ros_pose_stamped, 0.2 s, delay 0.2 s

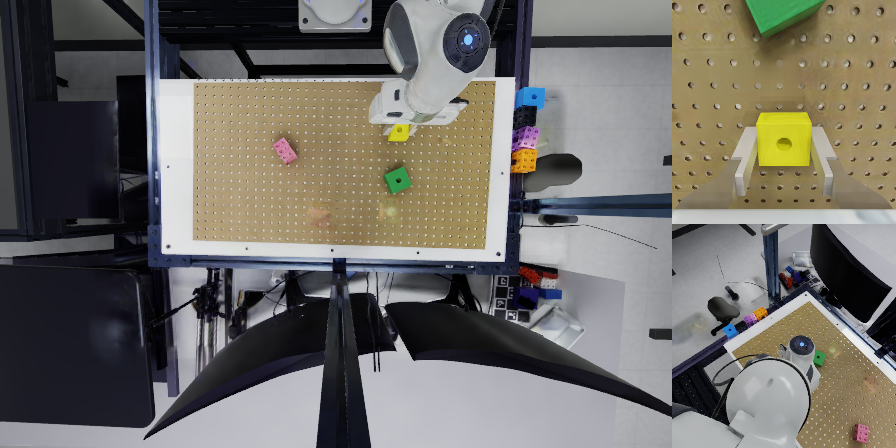R 391 186 35, 1 -1 -100, -2 -100 1, 53. Camera 624 13 694, 6 -1 -100, 0 100 -1
pose: {position: {x: 0.3911, y: 0.1859, z: 0.0351}, orientation: {x: 1.000, y: -0.008, z: 0.003, w: 0.007}}
gripper: {position: 0.0526}

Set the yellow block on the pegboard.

pose: {position: {x: 0.3819, y: 0.1816, z: 0.0189}, orientation: {x: 1.000, y: 0.000, z: -0.002, w: 0.000}}
gripper: {position: 0.0505}
